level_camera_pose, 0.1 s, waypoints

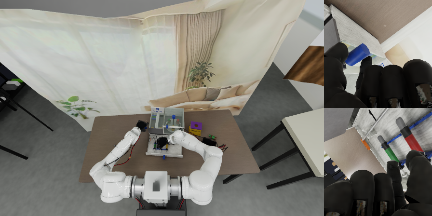R -48 1237 545, -4 100 9, 99 5 -9, 20, tips -20 -139 194, -1 -158 181, -18 -126 102, 0 -129 94, 5 -127 81. L -198 1163 685, 27 95 15, 9 -18 98, 33, tips -25 139 192, -12 172 189, -16 121 101, -5 122 92, 9 124 83. Camera 1317, -2 78 62, 100 3 0
R488809386496600509599505491020t500500500i500500500m500500500r500500500l500500500 L451791421527595515509482598033t500500500i500500500m500500500r500500500l500500500

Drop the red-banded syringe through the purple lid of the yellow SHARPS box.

R488811387496599509599505491022t501499500i500501499 L450790421527595515509482598037t501501500
